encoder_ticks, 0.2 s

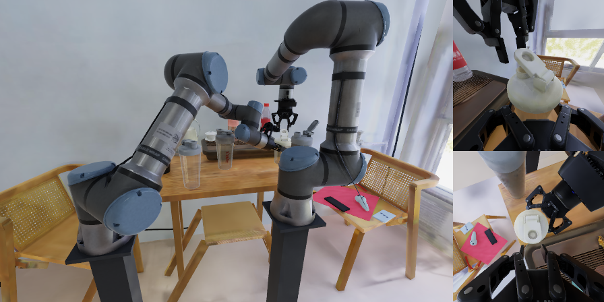R joints -96 -95 -105 -75 91 193, 466 -473 171, -9 3 -100, 33 94 0, 43. L joints -136 -136 -71 -181 -70 190, 417 -453 77, 33 -83 -44, -93 -37 0, 83. Camera -571 49 455, 92 -18 -34, -20 -98 0
961,962,851,1200,3086,4245,43,505,505,1238,-13,1251,4211,83

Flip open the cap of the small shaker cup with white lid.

950,903,938,1063,3109,4230,6,505,502,1237,-15,1250,4211,43
